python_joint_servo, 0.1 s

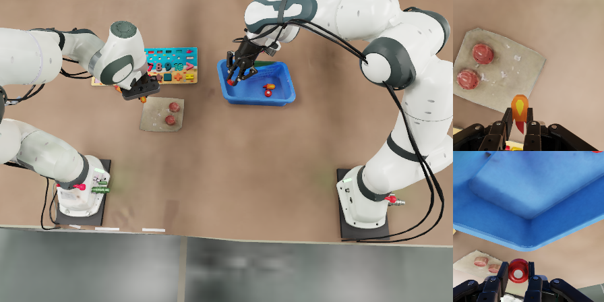R joints 26 28 16 -108 38 123 56, 366 -25 131, -49 42 -77, -65 -76 0, 29. L joints -23 -12 -15 -157 0 139 120, 294 314 125, -6 11 -99, -39 91 13, 21. Camera -255 -27 1190, 30 1 -95, 4 -100 0
right.servo_j([0.457, 0.497, 0.282, -1.877, 0.664, 2.144, 0.986])
right.gripper.move(0.029)
left.servo_j([-0.405, -0.206, -0.266, -2.736, -0.009, 2.428, 2.099])
left.gripper.move(0.021)

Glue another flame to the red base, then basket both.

right.servo_j([0.455, 0.496, 0.286, -1.879, 0.666, 2.146, 0.984])
right.gripper.move(0.000)
left.servo_j([-0.406, -0.197, -0.271, -2.728, -0.008, 2.422, 2.076])
left.gripper.move(0.000)
